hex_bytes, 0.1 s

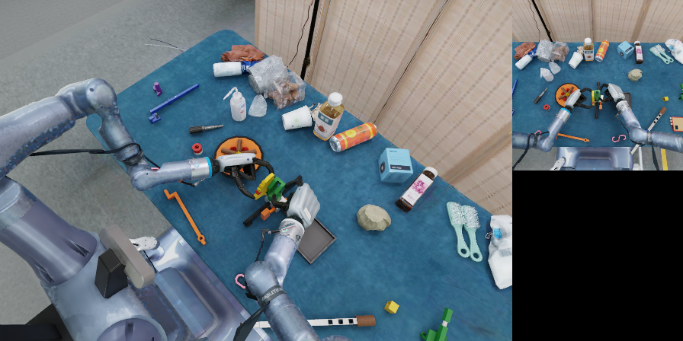R 68 756 327, -60 50 63, 72 0 69, 37, tips -9 94 120, -22 125 144, -24 79 88, -41 80 79, -57 82 66. L 15 749 339, 69 25 -68, 70 3 71, 71, tips 4 85 136, 19 144 151, 19 78 80, 37 82 73, 54 83 64. Camera 850, 0 89 46, 100 0 0

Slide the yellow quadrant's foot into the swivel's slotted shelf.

800800800800800800FFF80080080080080080080080080080080080080080080080080D802800800800B78800800800800800800800800800800800800800800800
